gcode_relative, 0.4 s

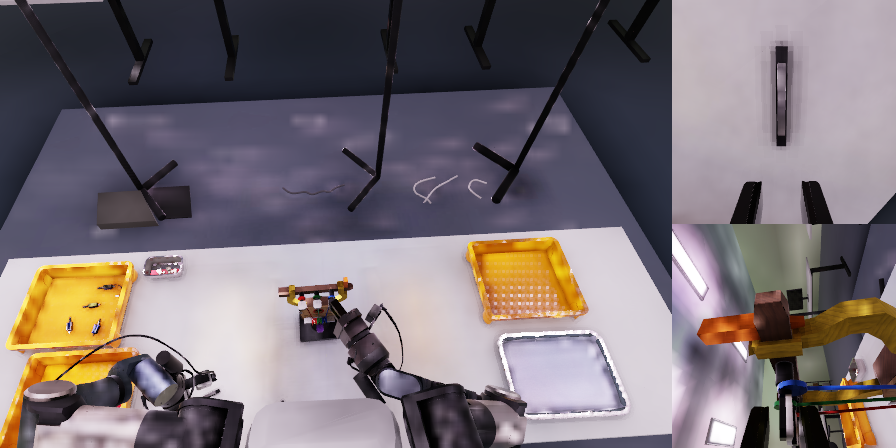R 346 -31 289, 85 53 7, -1 14 -99, 17. L 169 417 75, 0 -1 -100, -92 -39 0, 21. Camera -98 -22 1317, 57 -2 -82, -5 -100 -1

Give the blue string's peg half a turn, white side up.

T1 G91 G1 X1.1 Y1.4 Z0.5 A0.1 B1.9 C-12.9 S15.8
T2 G91 G1 X0.0 Y0.0 Z0.0 A0.0 B0.0 C0.0 S22.2
